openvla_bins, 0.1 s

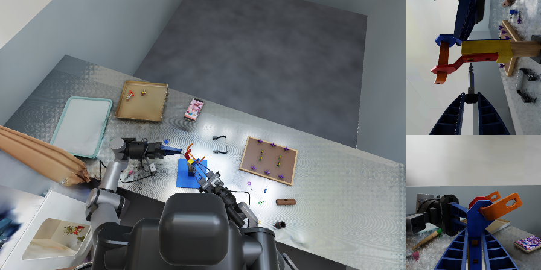R -35 139 1020, -65 -75 9, 74 -60 30, 18. L -116 76 1067, 100 2 0, -1 44 90, 17. Camera 1193, 2 -43 -90

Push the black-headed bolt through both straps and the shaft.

128 128 128 128 128 128 0 129 128 128 128 127 127 0
